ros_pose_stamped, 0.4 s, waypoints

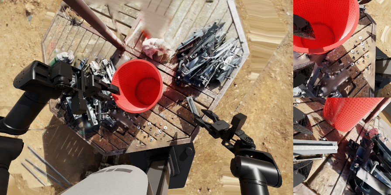R 186 -346 64, 67 46 -59, 8 -83 -56, 59. L 356 26 250, -31 -24 -92, -17 97 -20, 51. Camera 242 -267 850, 11 22 -97, -22 -94 -25
right_pose: {position: {x: 0.1856, y: -0.3456, z: 0.0639}, orientation: {x: -0.888, y: 0.069, z: -0.353, w: 0.287}}
right_gripper: {position: 0.0592}
left_pose: {position: {x: 0.3563, y: 0.0257, z: 0.2501}, orientation: {x: 0.067, y: -0.978, z: 0.112, w: 0.165}}
left_gripper: {position: 0.0509}

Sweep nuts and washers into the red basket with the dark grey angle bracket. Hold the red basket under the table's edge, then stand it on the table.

right_pose: {position: {x: 0.1984, y: -0.3300, z: 0.0420}, orientation: {x: -0.887, y: 0.069, z: -0.354, w: 0.287}}
right_gripper: {position: 0.0582}
left_pose: {position: {x: 0.3456, y: 0.0179, z: 0.2149}, orientation: {x: 0.067, y: -0.978, z: 0.109, w: 0.165}}
left_gripper: {position: 0.0502}
